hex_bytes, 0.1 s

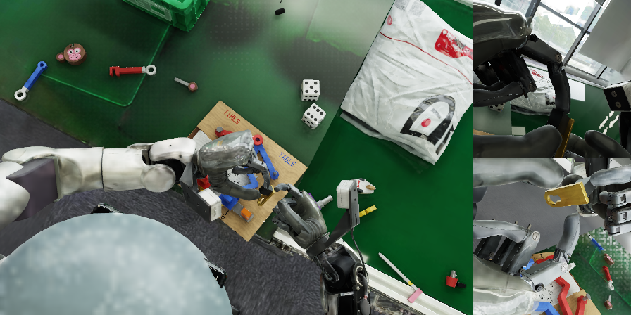R 84 940 187, -82 -54 18, -14 50 85, 26, tips 92 100 104, 39 141 134, 15 103 70, -4 109 76, -20 104 68. L 47 918 198, 76 43 -49, -64 60 -47, 14, tips 91 -111 95, 40 -134 130, 15 -102 70, -3 -112 70, -17 -107 70. Camera 1157, 0 96 27, 100 0 0

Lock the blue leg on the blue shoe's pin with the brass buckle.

7FA7E87947D271E7E08BA80D7E080480183080C80080080080080080080080080078C83B82674579C7D6FFF800800800800800800800800800800800800800800800
